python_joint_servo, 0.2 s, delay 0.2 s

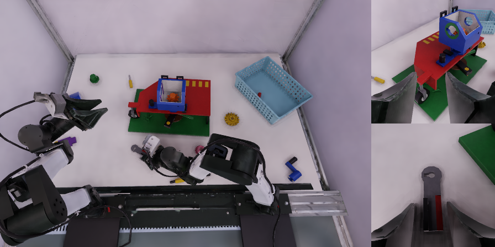R joints 68 123 44 62 7 2, 204 142 18, 48 83 -28, 87 -50 0, 43. L joints 26 73 22 80 75 -28, 292 262 249, 62 -77 14, -78 -62 0, 36. Camera -89 -10 837, 47 -2 -88, -2 -100 1
right.servo_j([1.184, 2.145, 0.765, 1.086, 0.129, 0.043])
right.gripper.move(0.043)
left.servo_j([0.454, 1.268, 0.376, 1.393, 1.315, -0.495])
left.gripper.move(0.036)

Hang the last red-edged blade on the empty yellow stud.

right.servo_j([1.174, 2.145, 0.778, 1.076, 0.118, 0.043])
right.gripper.move(0.044)
